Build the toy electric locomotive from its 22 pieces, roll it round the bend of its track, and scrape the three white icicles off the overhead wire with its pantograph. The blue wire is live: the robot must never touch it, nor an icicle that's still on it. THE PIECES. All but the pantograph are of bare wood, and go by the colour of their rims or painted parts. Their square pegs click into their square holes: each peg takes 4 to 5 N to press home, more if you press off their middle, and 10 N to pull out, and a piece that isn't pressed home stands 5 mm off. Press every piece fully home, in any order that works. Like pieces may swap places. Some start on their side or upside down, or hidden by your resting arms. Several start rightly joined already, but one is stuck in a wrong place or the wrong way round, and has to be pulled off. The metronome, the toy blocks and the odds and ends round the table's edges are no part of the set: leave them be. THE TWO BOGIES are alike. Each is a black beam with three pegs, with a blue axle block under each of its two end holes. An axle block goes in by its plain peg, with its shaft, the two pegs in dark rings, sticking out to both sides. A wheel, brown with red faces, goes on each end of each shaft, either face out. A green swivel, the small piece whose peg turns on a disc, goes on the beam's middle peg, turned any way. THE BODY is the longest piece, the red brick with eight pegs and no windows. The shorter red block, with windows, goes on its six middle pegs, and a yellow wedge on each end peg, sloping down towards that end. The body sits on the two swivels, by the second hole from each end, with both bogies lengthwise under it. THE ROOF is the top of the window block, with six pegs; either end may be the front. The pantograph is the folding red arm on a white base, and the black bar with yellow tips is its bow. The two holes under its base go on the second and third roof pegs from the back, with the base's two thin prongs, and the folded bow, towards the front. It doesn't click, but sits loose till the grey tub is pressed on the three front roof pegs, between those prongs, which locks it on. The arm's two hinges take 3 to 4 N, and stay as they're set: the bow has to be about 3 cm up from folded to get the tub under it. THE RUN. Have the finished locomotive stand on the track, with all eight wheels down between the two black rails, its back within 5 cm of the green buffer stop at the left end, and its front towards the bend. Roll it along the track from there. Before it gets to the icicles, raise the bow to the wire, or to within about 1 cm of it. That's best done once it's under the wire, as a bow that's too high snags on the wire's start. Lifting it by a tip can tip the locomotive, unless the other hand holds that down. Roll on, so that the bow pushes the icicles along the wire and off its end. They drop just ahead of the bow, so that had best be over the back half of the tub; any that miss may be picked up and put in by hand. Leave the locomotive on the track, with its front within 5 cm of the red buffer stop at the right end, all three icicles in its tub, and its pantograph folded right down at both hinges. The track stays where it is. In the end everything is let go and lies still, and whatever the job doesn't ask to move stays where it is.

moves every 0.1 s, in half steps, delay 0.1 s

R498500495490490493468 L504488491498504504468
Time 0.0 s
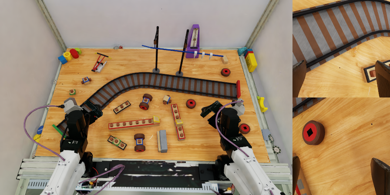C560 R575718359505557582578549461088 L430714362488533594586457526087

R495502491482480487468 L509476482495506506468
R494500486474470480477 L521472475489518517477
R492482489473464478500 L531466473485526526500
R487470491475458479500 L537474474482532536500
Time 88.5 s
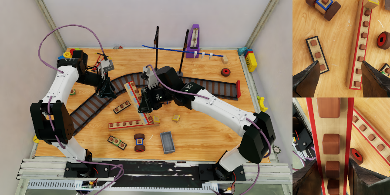C560 R486689349427568512555547569031 L461693369586551505525468409052

R502562496518464449490 L475510506441476493500
R504562493518464451490 L475508506442476491500
R504560491516462450490 L477508506440474491500
R507558490516460450490 L477508506440474491500
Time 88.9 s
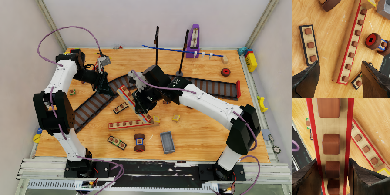C560 R482694350439578511550528582031 L457695372586552502534446423052

R508558488516460450490 L477506506441474489500
R510558489513458451490 L486500502456482490500
R512558488511458450490 L494496495470488489500
R514558489510456452490 L502490492482494491500
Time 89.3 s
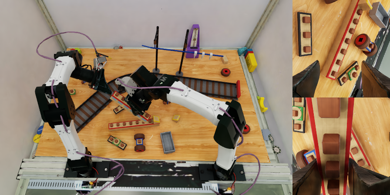C560 R479698350451587510538511592031 L454697374586551500541430441052

R517560488509456451490 L504488493488496492500
R520560486509454451490 L502490496493496492500
R519560485507452450490 L504490497495498493500
R520562486507452450490 L503490499495498491500
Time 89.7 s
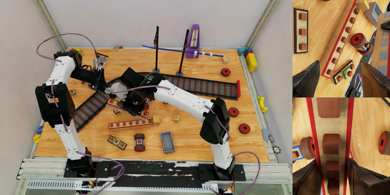C560 R476704350463592509520498598031 L454697373586551499542428445052

R523564485504452451490 L503492499495498491500
R530570484501456453490 L503490499495498491500
R536570482499464457490 L503490499495498491500
R537566483498470463490 L503492499495498491500
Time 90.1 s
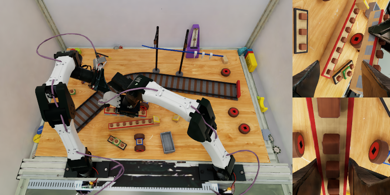C560 R474710350475596509499491600031 L454697373586551499542428445052

R535552484497478470490 L503492499495498491500
R535546484494484475490 L503492499495498491500
R537546483493490479490 L503490499497498492500
R541550480490494479490 L503492499497498492500
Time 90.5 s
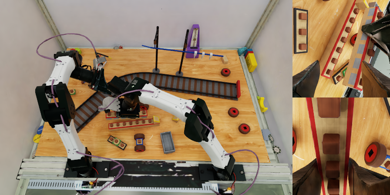C560 R475714350480597510489488599031 L454697373586551499542428445052

R543554481490496479490 L503492499497498492500
R539544484493496483490 L503492499497498492500
R535534488495498487490 L503492499497498492500
R530524488495498488490 L503492499497498492500
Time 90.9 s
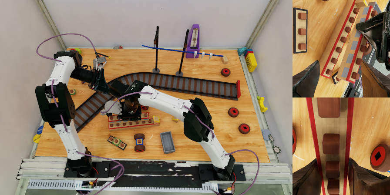C560 R477720349484598507487491599031 L454697373586551499542428445052

R529514487496498489490 L503492499497498492500
R526504488495498491490 L502492501497498492500
R527504486495498491490 L504494502499500493500
R529504485494498490490 L504496502
